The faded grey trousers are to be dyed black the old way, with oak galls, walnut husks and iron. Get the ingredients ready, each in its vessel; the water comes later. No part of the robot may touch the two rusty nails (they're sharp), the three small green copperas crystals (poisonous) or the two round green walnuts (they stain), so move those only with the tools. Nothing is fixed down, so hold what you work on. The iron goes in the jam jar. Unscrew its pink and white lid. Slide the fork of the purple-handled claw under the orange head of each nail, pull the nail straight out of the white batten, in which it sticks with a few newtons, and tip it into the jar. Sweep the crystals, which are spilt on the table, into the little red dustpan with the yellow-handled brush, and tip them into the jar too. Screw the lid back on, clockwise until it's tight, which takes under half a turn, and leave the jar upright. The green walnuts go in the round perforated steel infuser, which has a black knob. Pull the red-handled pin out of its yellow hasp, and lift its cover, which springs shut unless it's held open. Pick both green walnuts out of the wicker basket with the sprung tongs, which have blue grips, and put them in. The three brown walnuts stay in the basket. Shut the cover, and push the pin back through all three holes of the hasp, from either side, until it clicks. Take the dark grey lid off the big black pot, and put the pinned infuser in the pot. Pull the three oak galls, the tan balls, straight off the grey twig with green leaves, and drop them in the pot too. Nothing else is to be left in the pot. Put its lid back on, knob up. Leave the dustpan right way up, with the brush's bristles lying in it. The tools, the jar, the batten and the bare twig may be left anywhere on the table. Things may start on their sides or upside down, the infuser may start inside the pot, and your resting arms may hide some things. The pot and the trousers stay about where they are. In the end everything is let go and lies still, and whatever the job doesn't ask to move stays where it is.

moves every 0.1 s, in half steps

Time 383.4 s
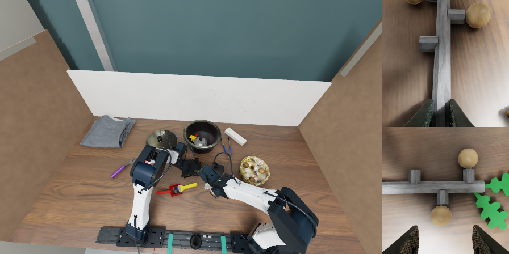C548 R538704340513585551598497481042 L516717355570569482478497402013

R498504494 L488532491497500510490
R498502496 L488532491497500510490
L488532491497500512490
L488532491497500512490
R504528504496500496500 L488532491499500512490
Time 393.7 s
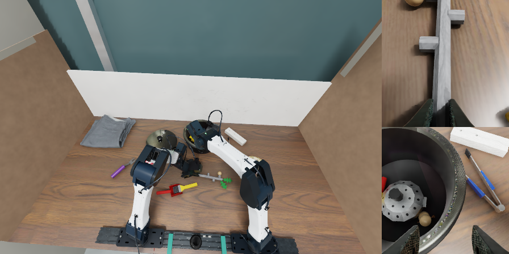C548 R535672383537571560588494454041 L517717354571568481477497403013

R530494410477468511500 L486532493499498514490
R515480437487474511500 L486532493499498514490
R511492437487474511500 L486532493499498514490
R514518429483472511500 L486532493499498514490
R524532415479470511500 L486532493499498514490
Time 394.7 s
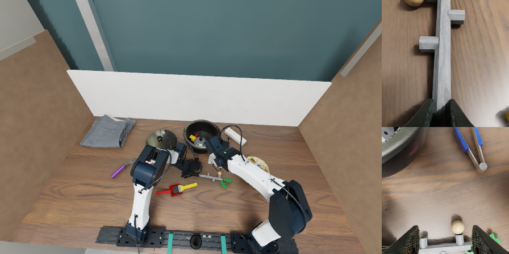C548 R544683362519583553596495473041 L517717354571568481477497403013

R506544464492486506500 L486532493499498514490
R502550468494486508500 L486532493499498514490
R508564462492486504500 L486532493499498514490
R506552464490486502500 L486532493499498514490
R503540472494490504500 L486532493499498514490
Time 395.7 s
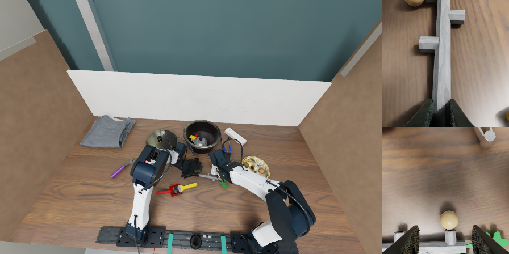C548 R548700357515584552597497478041 L517717354571568481477497403013

R499528482494494500500 L486532493499498514490
R499530484494494502500 L486532493499498514490
R501532482492494500500 L486532493499498514490
R503530482492494500500 L486532493499498514490
R499524482492494500500 L486532493499498514490
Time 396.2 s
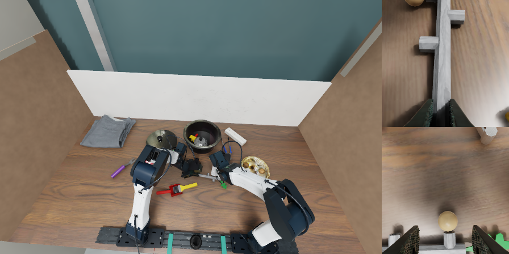C548 R548702357515584553597497477041 L517717354571568481477497403013

R499518482492494500500 L486532493499498514490
R497516484492492500500 L486532493499498514490
R497516484492492500500 L486532493499498514490
R497516484492492500500 L486532493499498514490
R497514484492494500500 L486532493499498514490
R497512486494494500500 L486532493499498514490
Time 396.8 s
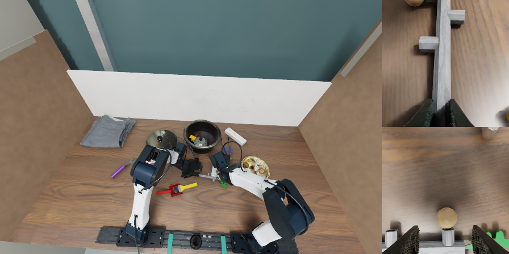C548 R548704356514585551598497479041 L517717354571568481477497403013

R499508490 L486532493499498514490
R500504492 L486532493499498514490
L486532493499498514490
L486532493499498514490
L486532493499498514490
R502526504498500500500 L486532493499498514490
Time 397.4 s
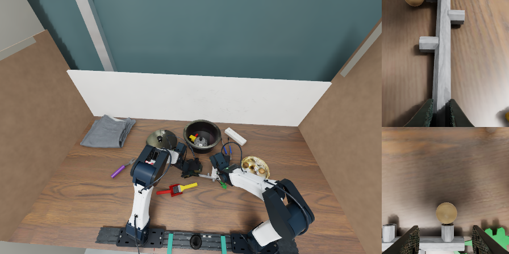C548 R548705355513586550598497481041 L517717354571568481477497403013

R504550506496500498500 L486532493499498514490
R506550502494500498500 L486532493499498514490
R508548500494500496500 L486532493499498514490
R504538510 L486532493499498514490
R502530510 L486532493499498514490
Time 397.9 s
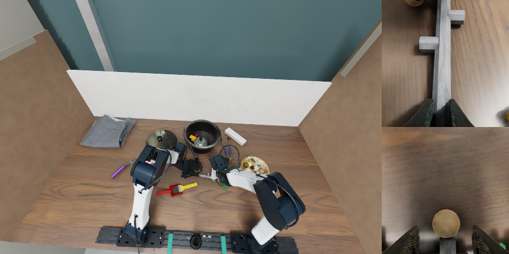C548 R549714356513586549598496481041 L517717354571568481477497403013

R506530506 L486532493499498514490
R504528510 L486532493499498514490
R504522506 L486532493499498514490
R504524502 L486532493499498514490
R502520506 L486532493499498514490
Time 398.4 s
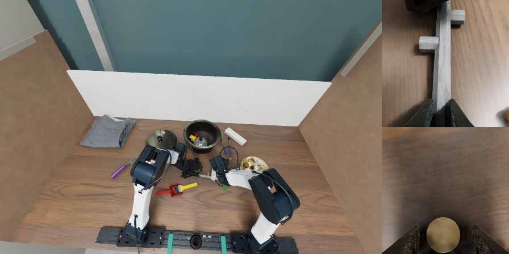C548 R549718357514586548598495481041 L517717354571568481477497403013

R502522508 L486532493499498514490
R500508508502502502500 L486532493499498514490
R500498506502502502500 L486532493499498514490
R500498504 L486532493499498514490
R500498504 L486532493499498514490
R500498504 L486532493499498514490
R500498504 L486532493499498514490
R500498504 L486532493499498514490
R500498504 L486532493499498514490
R500498504 L486532493499498514490
R500498504 L486532493499498514490
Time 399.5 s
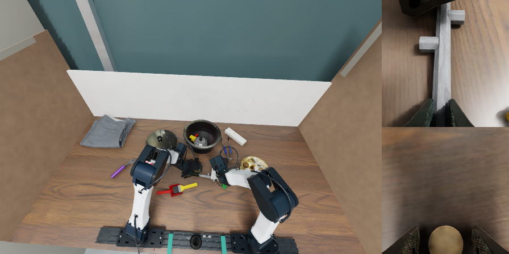C548 R549718358513586550598496481041 L517717354571568481477497403013

L486532493499498514490
L486532493499498514490
L486532493499498514490
L486532493499498514490
L486532493499498514490
L486532493499498514490
L486532493499498514490
L486532493499498514490
L486532493499498514490
L486532493499498514490
L486532493499498514490
L486532493499498514490
L486532493499498514490
L486532493499498514490
L486532493499498514490
R498498502502498500469 L486532493499498514490
R498498500502498500469 L486532493499498514490
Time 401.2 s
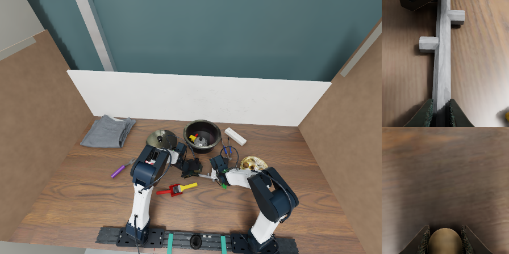C548 R549718359513586550598497480024 L517717354571568481477497403013

R500500500500498500485 L486532493499498514490
R502500498500500500488 L486532493499498514490
R500500498500500500488 L486532493499498514490
R500500498500500500488 L486532493499498514490
R501494520 L486532493499498514490
R500486542502498502490 L486532493499498514490
R503484556 L486532493499498514490
R505484566 L486532493501500514490
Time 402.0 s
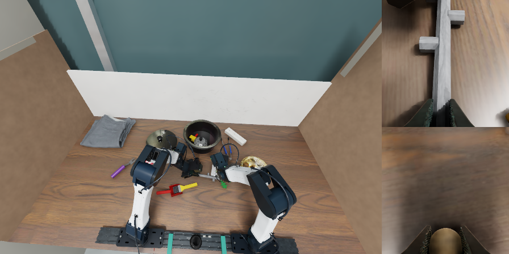C548 R549716364512585551598498479023 L517717354571568481478496402013

R507488560 L486532493501500514490
R510500546 L486532493501500514490
R512504541496496498490 L486532493501500514490
R512502543496496498490 L486532493501500514490
R512500531 L486532493501500514490
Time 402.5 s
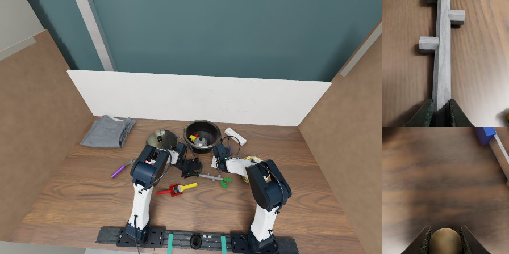C548 R551714375511584553598500480023 L517717354571568481478496402013

R511498519496498496490 L486532493501500514490
R504458510500500498490 L486532493501500514490
R501420510504500500490 L486532493501500514490
R495378510510502499490 L486532493501500514490
R487340517518504501490 L486532493501500514490
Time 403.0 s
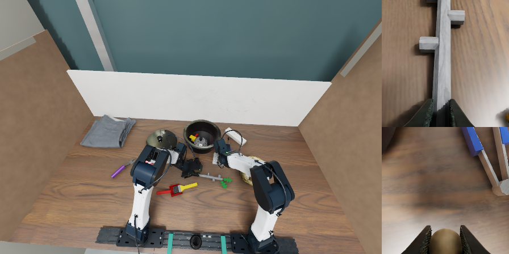C548 R552705376513586550598497480023 L517717354571568481478496402013

R489330519518504501490 L486532493501500514490
R491336514516506501490 L486532493501500514490
R493346512514506501490 L486532493501500514490
R493348510514508501490 L486532493501500514490
R481370529512510497490 L486532493501500514490
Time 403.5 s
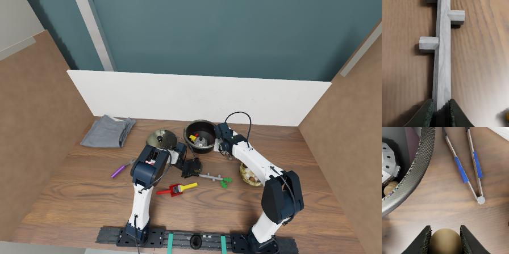C548 R550675378514583553597498478023 L517717354571568481478496402013

R470394550512514495490 L486532493501500514490
R459452566510514496490 L486532493501500514490
R457514566502512494490 L486532493501500514490
R461540558496512494490 L486532493501500514490
R465546554500512494490 L486532493501500514490
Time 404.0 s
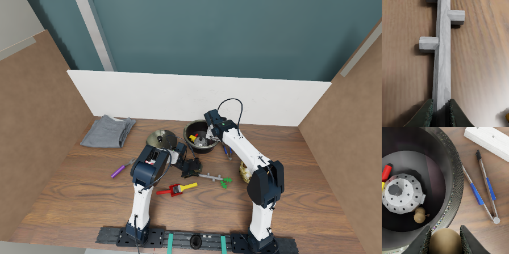C548 R541668391518581556596497473023 L517717354571568481478496402013

R465544554506512496490 L486532493501500514490
R466546548508512496490 L486532493501500514490
R478534535506510498490 L486532493501500514490
R485532527504508498490 L486532493501500514490
R487526525506508498490 L486532493501500514490
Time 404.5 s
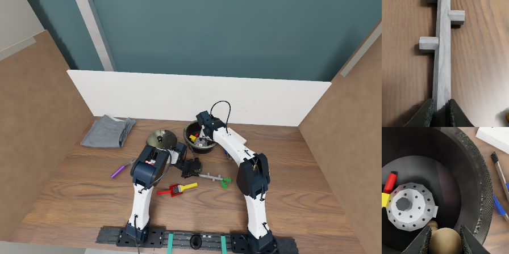C548 R535677399521580557595497469023 L517717354571568481478496402013

R487528525506508498490 L486532493501500514490
R487530519504506496490 L486532493501500514490
R489526517504504496490 L486532493501500514490
R491520514504504496490 L486532493501500514490
R493516512504504498490 L486532493501500514490
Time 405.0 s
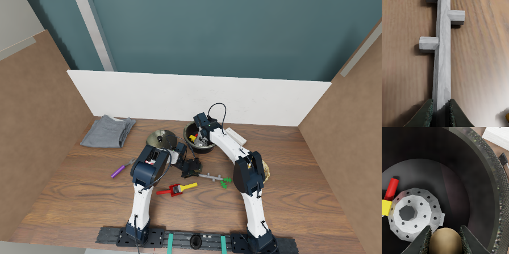C548 R533681402523579558594497467023 L517717354571568481478496402013

R493516512 L486532493501500514490
R493518510 L486532493501500514490
R493520510 L486532493501500514490
R492514508 L486532493501500514490
R494510506 L486532493501500514490
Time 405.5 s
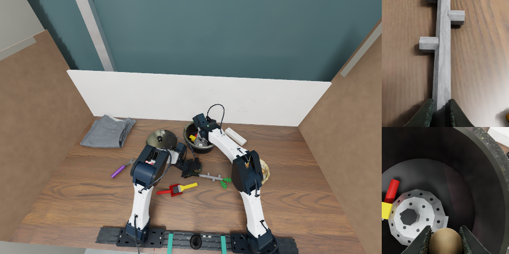C548 R532684403523578558594497467023 L517717354571568481478496402013

R496504504 L486532493501500514490
R496502504 L486532493501500514490
R496504504 L486532493501500514490
R496504504 L486532493501500514490
R498506502 L486532493501500514490
R500504502 L486532493501500514490
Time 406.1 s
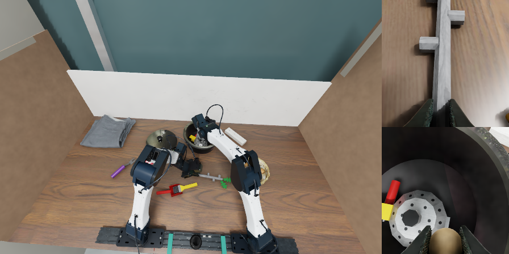C548 R531685404524578558594497466023 L517717354571568481478496402013

L486532493501500514490
L486532493501500514490
L486532493501500514490
L486532493501500514490
L486532493501500514490
R500500500500502500520 L486532493501500514490
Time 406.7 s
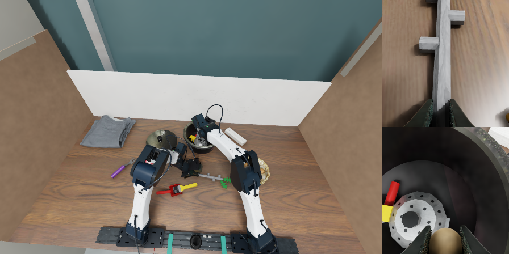C548 R532684404524577558594497465025 L517717354571568481478496402013

R500500500500502500520 L486532493501500514490
R500500498500500500513 L486532493501500514490
R500504496 L486532493501500514490
R502504496 L486532493501500514490
R502504496 L486532493501500514490
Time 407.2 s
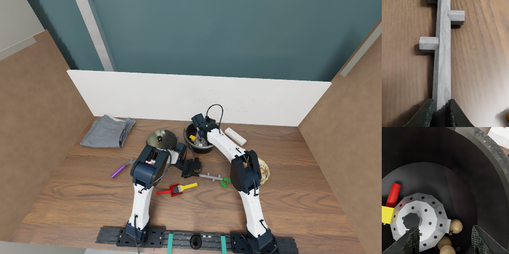C548 R531684404524577559594497465041 L517717354571568481478496402013

R499476484500500500500 L492522494501502514490
R496450470502502500500 L498512494501502514490
R494422460506502502500 L504504498501502512490
R495414472510502505500 L504502500503502512490
R497436488510502505500 L504502500502502510524
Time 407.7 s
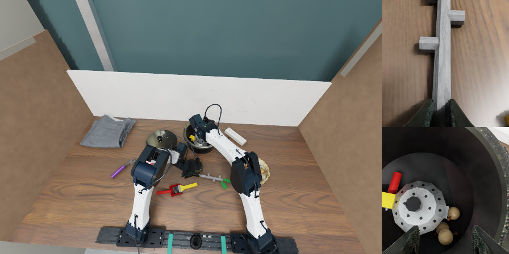C548 R530681399525578557594495466041 L517717354570569481478495403017

R502478500504502502500 L500502502502502510524
R502492502 L500500506504500508516
R502492502 L497500514506498508500
R502492502 L497500514506498508500
R502490502 L497500514506498506500
R502490502 L497500514506498506500
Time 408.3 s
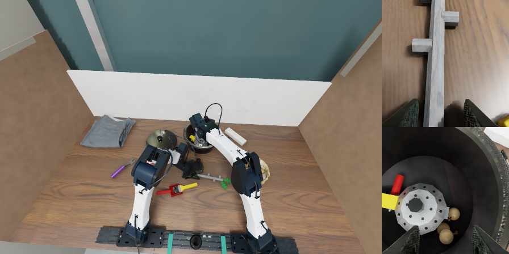C548 R529679399525578558594496465041 L518717352569569479477494403036

R502494500 L497500512504498506500
L481484519506498506500
L467466528508498502500
L456442532510496499500
L450418541512494495500
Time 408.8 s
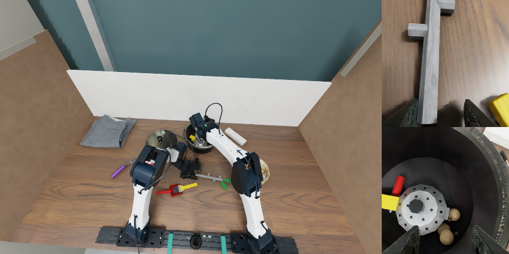C548 R530679400525577558594496465041 L514717352565572477477489403036

L460404546518494491500
L471388558519490487507
L471382558517484485507
L467382560513480485500
L478404547511484487500
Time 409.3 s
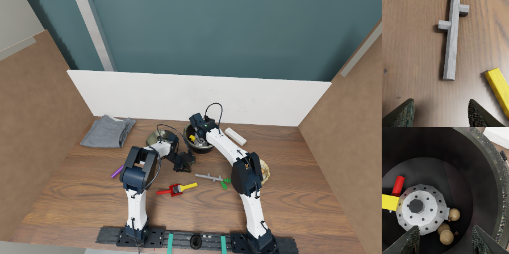C548 R530679400525577558594496465041 L504704359565574484487490401042

L478408547511484487507
L470404548511482487507
L459392556513478485500
L470404550515484485500
L465426552511482487508
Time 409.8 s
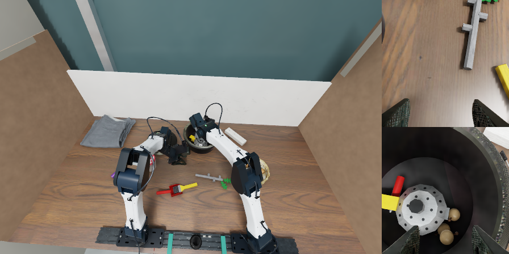C548 R530679400525577558594496465041 L496694366567574492498491400051

L455446554505476488508
L443452563503472488500
L437460567503470488509
L437466569505470488509
L435472567503468488500
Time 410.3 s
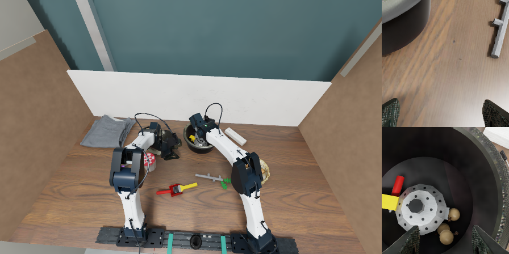C548 R530679399525577558594496465041 L484691377567574505517491402065

L453472552505476490500
L453472554505476490509
L447474559507474490509
L433476569507470490500
L448476551505478490500
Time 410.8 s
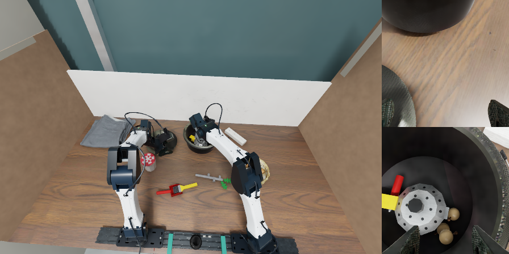C548 R530679399525578558594496465041 L472692386566573517534491406074

L451478553505478490507
L447480559507476490507
L431482568507470490500
L446480549505476490500
L448484549506476492500
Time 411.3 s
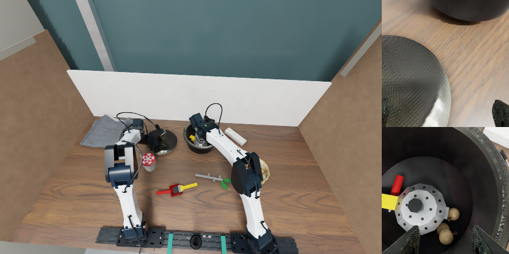C548 R530679399525578558594496465041 L461694395563573527548491413080

L447486553508476492500
L441490557508476492500
L444490547506478492500
L454480542508482492500
L464470542510484492500
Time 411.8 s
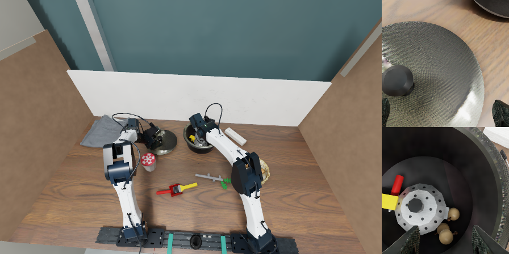C548 R530679399525578558594496465041 L452697403559573536559491420080

L468464540512488491500
L472466535512490493500
L476468531512492493500
L477470529512492493500
L477470527512492493500
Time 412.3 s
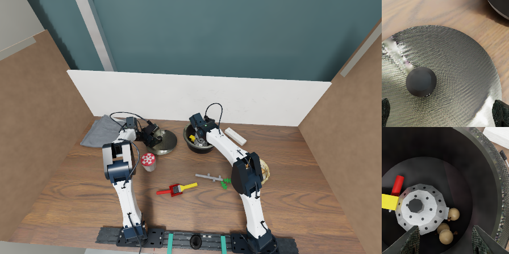C548 R530679399525577558594496465041 L449696407557572541564493424080

L475468527512492493500
L475468525510494494500
L481470521510496494500
L485470517510498494500
L489472515510498494500
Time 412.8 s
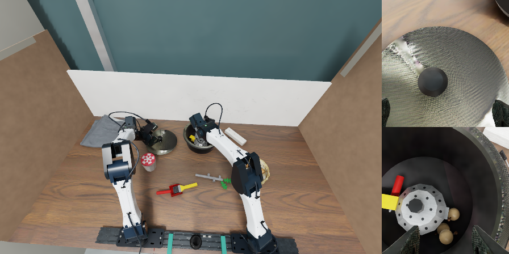C548 R530679399525577558594496465041 L447695409555571543567494426080

L489472515510500494500
L489472513510500494500
L489472511510500494500
L492474508508500494500
L500478506506502494500
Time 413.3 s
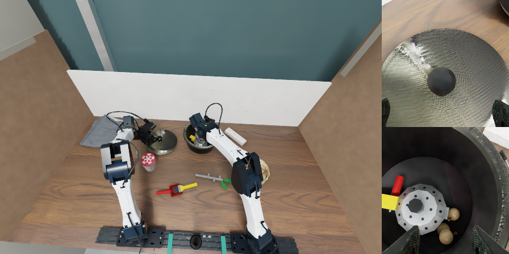C548 R530679399525577558594496465041 L445694410555570546568495426080

L506482504506502496500
L506488502
L504494498
L502496496
L502498496
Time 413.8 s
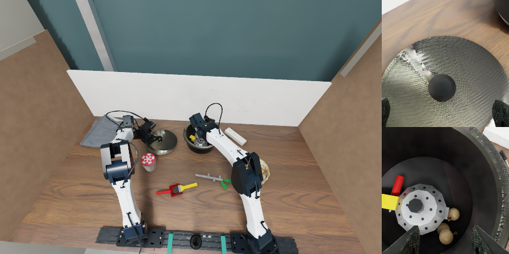C548 R530679399525577558594496465041 L445692411557567547567495426080

hold
hold
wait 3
L500496498
L500494500
L500494500
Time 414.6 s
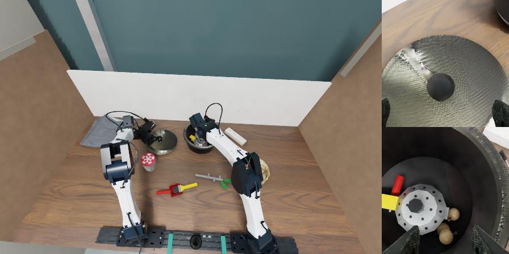C548 R530679399525577558594496465041 L445692410557567547567495426080

hold
hold
hold
hold
L518524509498502500500
L539544518498504500500
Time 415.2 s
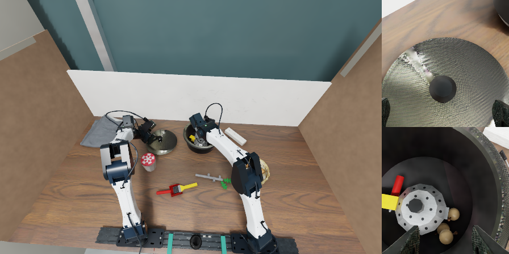C548 R530679399525577558594496465041 L445691412557566549567497426080

L533548514
L537574512490502499500
L525592513486500499500
L516592509484498501500
L516584507486500501500
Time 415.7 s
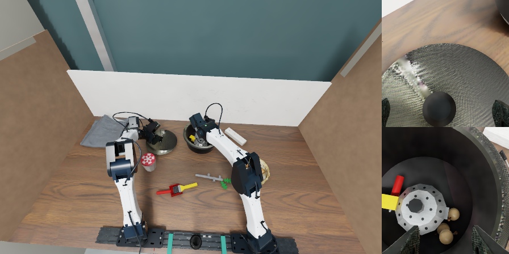C548 R530679399525577558594496465041 L451697415558566548566497425080

L519568511492500500500
L514560509492500500500
L514560507490500501500
L514560507490500501500
L512556509492500500500
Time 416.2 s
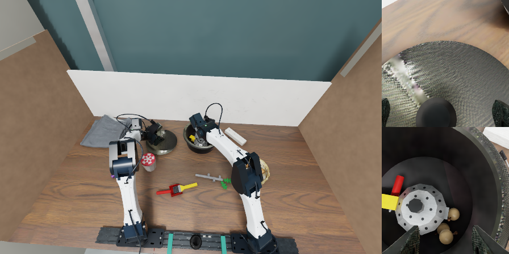C548 R530679399525577558594496465041 L453702416558566547565496424080

L512550509494500500500
L502542510494498502500
L494538506494498502500
L488538507494496500500
L490538504494498500500
